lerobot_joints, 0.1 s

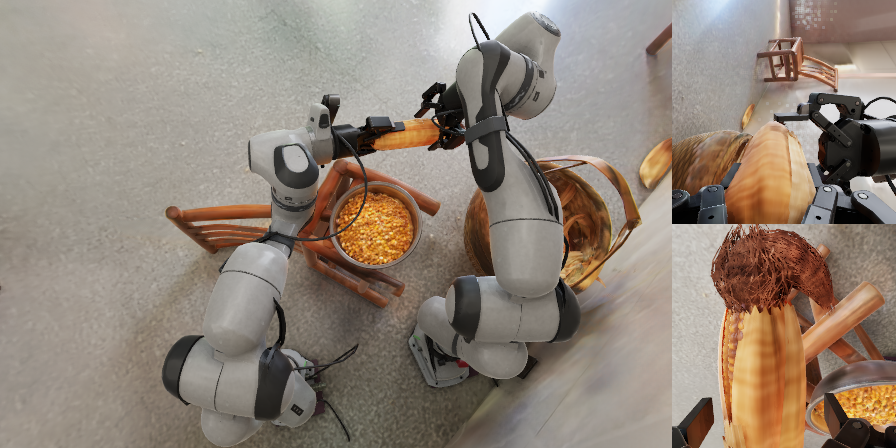R joints -42 -10 25 -97 30 79 70, 481 -246 506, -3 45 -89, -100 -7 0, 88. L joints -49 -10 23 -120 -83 124 15, 487 -174 527, 7 -97 -23, 2 -23 97, 56. Camera 49 72 1412, 27 -6 -96, -22 -98 0
{"right_j1.pos": -42.4, "right_j2.pos": -9.5, "right_j3.pos": 24.7, "right_j4.pos": -97.4, "right_j5.pos": 29.8, "right_j6.pos": 79.1, "right_j7.pos": 70.0, "right_grip.pos": 100, "left_j1.pos": -48.7, "left_j2.pos": -9.9, "left_j3.pos": 22.6, "left_j4.pos": -119.9, "left_j5.pos": -83.0, "left_j6.pos": 124.0, "left_j7.pos": 15.0, "left_grip.pos": 63}

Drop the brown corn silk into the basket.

{"right_j1.pos": -42.8, "right_j2.pos": -9.0, "right_j3.pos": 25.2, "right_j4.pos": -97.1, "right_j5.pos": 20.2, "right_j6.pos": 82.9, "right_j7.pos": 68.9, "right_grip.pos": 100, "left_j1.pos": -48.7, "left_j2.pos": -10.1, "left_j3.pos": 22.6, "left_j4.pos": -120.3, "left_j5.pos": -83.0, "left_j6.pos": 123.9, "left_j7.pos": 15.1, "left_grip.pos": 17}
